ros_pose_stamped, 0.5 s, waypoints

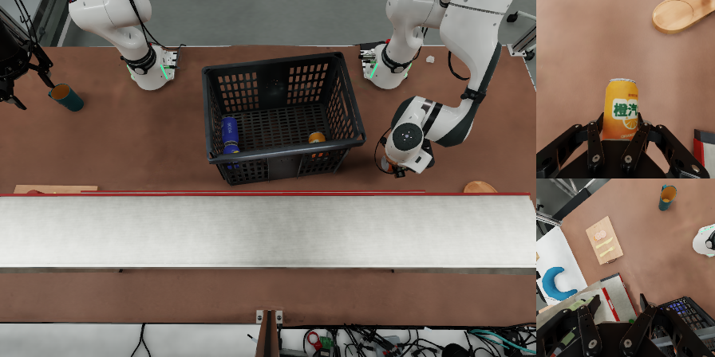R 441 -546 485, 24 -6 -97, -89 38 -24, 81. L 444 473 75, -16 33 -93, 98 12 -13, 67. Camera 830 11 1019, -32 -1 -95, 0 100 -1
right_pose: {position: {x: 0.4406, y: -0.5459, z: 0.4847}, orientation: {x: -0.550, y: 0.826, z: -0.093, w: 0.083}}
right_gripper: {position: 0.0806}
left_pose: {position: {x: 0.4438, y: 0.4732, z: 0.0754}, orientation: {x: -0.661, y: -0.726, z: -0.069, w: 0.176}}
left_gripper: {position: 0.0666}

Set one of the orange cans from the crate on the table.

right_pose: {position: {x: 0.4406, y: -0.5458, z: 0.4846}, orientation: {x: -0.551, y: 0.825, z: -0.093, w: 0.083}}
right_gripper: {position: 0.0801}
left_pose: {position: {x: 0.4410, y: 0.4764, z: 0.0587}, orientation: {x: -0.661, y: -0.728, z: -0.069, w: 0.169}}
left_gripper: {position: 0.0263}
